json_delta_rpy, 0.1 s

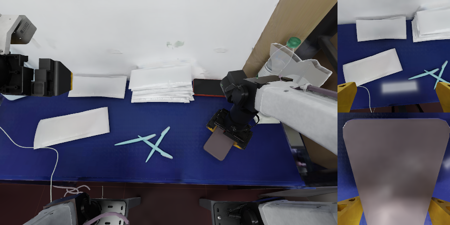R 237 -184 32, -7 -1 -100, -61 -79 5, 74. L 263 266 286, 48 -8 -87, -7 -100 5, 94. Camera 63 0 544, 45 1 -89, 2 -100 -1

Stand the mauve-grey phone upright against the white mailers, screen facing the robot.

{"right": {"position": {"x": -2.2, "y": 6.6, "z": 11.4}, "rotation": {"roll": 2.7, "pitch": -0.5, "yaw": 1.7}, "grip": 0.35}, "left": {"position": {"x": -2.8, "y": -7.5, "z": -2.8}, "rotation": {"roll": -1.1, "pitch": -1.5, "yaw": -3.5}}}
